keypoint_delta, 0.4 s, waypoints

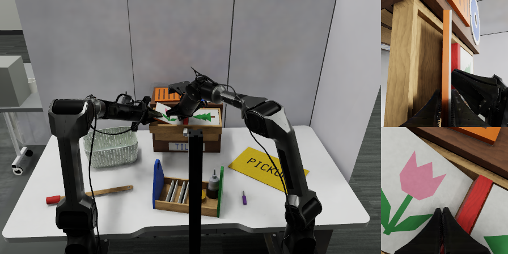R -37 651 1096, -28 80 54, 88 -1 48, 0. L -117 633 1071, 81 38 44, 42 -91 -1, 8. Camera 870, 0 54 84, 100 0 0

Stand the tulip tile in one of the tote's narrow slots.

R507442492495497501495498501 L488476498497507499504493499
